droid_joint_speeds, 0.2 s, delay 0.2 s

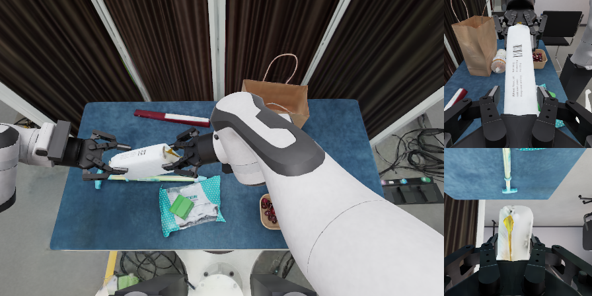R joints -2 -5 27 -140 87 123 7, 417 118 280, -2 90 -44, -100 -1 1, 41. L joints 0 -1 28 -136 -52 92 96, 418 246 265, 1 -89 -45, -100 -1 -1, 54. Camera 182 -27 874, 40 1 -91, 0 -100 -1

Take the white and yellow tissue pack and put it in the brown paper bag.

[-0.02, 0.01, 0.00, 0.01, -0.01, -0.03, 0.01, 0.99, 0.00, 0.01, 0.00, 0.00, -0.01, -0.01, 0.02, 0.12]
